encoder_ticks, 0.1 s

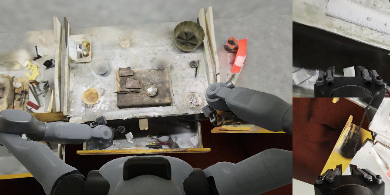R joints -84 -55 35 129 18 -28 -62, 319 -418 190, 7 -52 -85, 91 39 -16, 20. L joints 166 39 -78 -118 -139 -20 -39, 304 145 -118, 27 -18 -95, 28 -92 26, 55. Camera 44 2 1150, 34 -1 -94, -3 -100 0
1095,1421,2448,3516,2253,1728,1343,20,3940,2489,1157,700,464,1817,1604,55

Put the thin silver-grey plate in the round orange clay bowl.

1095,1421,2448,3516,2253,1728,1343,20,3947,2617,1162,751,364,1743,1549,55
